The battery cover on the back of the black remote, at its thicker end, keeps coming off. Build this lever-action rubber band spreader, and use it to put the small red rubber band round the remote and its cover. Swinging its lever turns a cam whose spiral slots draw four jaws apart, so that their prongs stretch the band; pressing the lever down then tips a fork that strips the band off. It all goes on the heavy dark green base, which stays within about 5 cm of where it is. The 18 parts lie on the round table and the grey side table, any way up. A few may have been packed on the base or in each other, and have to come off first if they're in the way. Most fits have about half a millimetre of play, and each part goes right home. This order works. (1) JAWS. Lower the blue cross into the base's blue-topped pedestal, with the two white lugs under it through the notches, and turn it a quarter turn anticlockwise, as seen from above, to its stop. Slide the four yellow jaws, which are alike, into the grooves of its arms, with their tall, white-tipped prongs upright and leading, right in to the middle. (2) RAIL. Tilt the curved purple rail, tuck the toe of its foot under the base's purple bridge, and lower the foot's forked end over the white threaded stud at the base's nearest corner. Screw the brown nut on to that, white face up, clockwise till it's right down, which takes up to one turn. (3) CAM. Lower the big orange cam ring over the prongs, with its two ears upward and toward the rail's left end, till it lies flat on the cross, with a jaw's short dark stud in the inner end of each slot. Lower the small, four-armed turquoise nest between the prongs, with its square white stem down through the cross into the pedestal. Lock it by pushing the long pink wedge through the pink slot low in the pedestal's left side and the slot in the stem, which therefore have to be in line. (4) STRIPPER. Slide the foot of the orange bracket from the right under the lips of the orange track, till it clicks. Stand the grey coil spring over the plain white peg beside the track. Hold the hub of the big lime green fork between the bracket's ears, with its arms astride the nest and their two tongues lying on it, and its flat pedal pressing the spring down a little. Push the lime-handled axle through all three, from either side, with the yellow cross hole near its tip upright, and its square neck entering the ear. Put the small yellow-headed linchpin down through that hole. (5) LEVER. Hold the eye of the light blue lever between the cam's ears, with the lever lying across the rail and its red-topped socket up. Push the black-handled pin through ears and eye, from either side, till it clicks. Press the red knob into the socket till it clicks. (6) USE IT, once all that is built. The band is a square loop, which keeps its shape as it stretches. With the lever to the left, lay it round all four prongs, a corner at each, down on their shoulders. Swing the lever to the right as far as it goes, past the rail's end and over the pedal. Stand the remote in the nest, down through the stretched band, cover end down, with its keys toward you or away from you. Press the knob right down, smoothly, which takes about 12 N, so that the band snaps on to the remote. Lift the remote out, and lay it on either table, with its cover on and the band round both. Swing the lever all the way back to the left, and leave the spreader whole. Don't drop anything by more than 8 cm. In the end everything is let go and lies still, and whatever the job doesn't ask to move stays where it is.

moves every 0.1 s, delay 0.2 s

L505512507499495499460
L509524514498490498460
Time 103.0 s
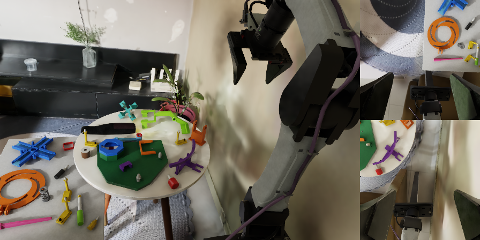C533 R555565403492589545598499520087 L378565368489589545598502521087

L513534521497486497475
L509521518500488499500
L506520521502486499500
L506525523501484499500
L511534526499483498500
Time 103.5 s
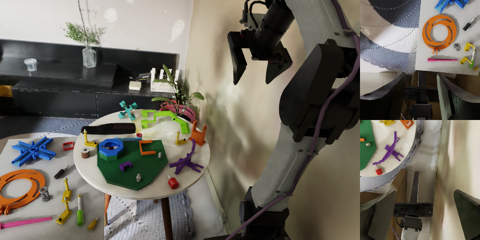C533 R555565403492589545598499520087 L383575372488591539596500530047

L508525521499486498500
L507525522500485498500
L507527523500483499500
L512535525499482498500
L509527520499487498500
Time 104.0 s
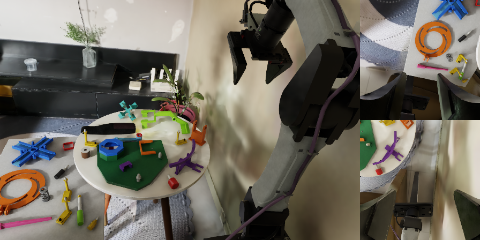C533 R555565403492589545598499520087 L386586378485593534590498544047

L508527520499486498500
L508527521499484499500
L513535523498483498500
L510529517498487499500
L509529517498486498500
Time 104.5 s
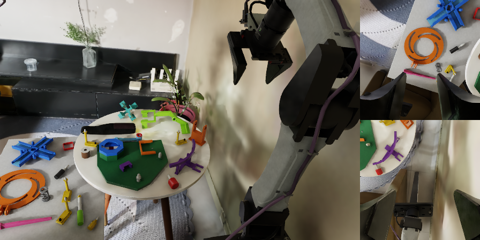C533 R555565403492589545598499520087 L390595385483594529582497557047

L509529519498484499500
L513536523497482498500
L511528517498487499500
L511526518499486499500
L510525520499485499500
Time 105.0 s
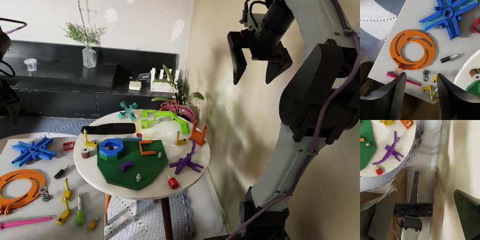C533 R555565403492589545598499520087 L395610392482596520570499571047

L513534523497483498500
L510526519498487499500
L511522521500486499500
L512520523500485499500
L513526526499484498500
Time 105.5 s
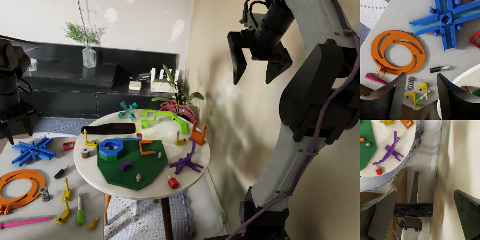C533 R555565403492589545598499520087 L400623397482598512558501581047

L512524520498488498500
L510520515498489499500
L510514514499490499500
L510513515500491499500
L510514511499492499500
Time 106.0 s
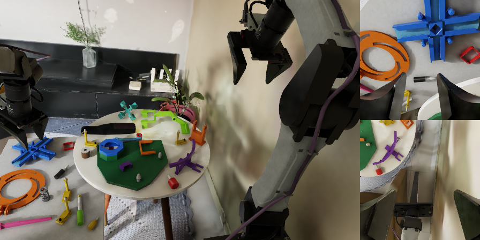C533 R555565403492589545598499520087 L403632404482598508546501589047

L509512508498493499500
L508509508498494499500
L508507508498495499500
L508507505498496498500
L508508503497496498500
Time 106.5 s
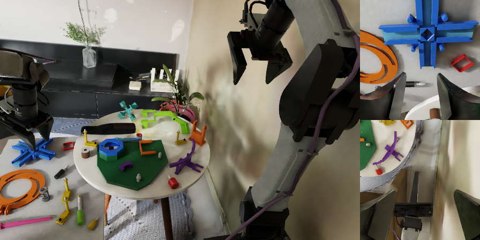C533 R555565403492589545598499520087 L405637408483598507537500593047

L509509502497496498500
L509507502497497498500
L508504500497499498500
L508501500
L507500499
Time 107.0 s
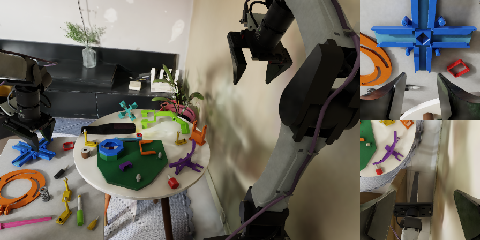C533 R555565403492589545598499520087 L406640410483598506533501594047

L507501498
L507502497497500499500
L506502496497500499500
L505501494497500499500
L502500495
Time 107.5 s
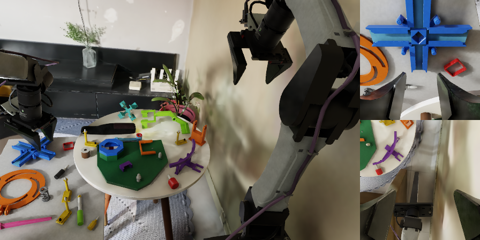C533 R555565403492589545598499520087 L407640411483598506533500594047

L500500496
hold
hold
hold
hold
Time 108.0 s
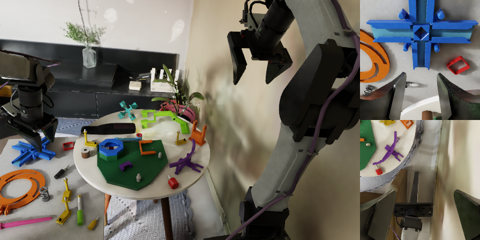C533 R555565403492589545598499520087 L408640410484599504533502594047

L497507500
L495514501
L495513501
L494517501
L495517502
L495518502
L495516501
